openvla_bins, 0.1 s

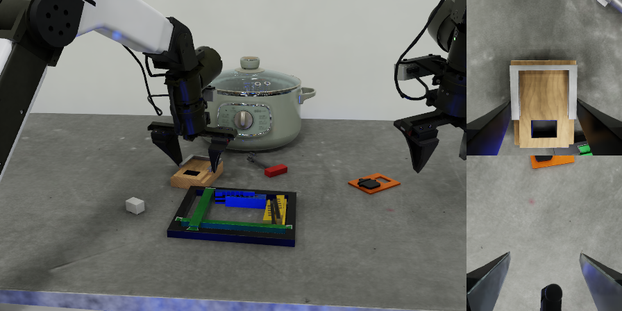R 301 5 659, 2 81 59, 94 -22 27, 78. L -69 18 870, 9 80 59, 94 12 -32, 68. Camera 368, 0 -93 -37

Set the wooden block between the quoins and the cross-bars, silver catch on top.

128 128 128 128 128 128 227 128 125 127 128 128 128 168
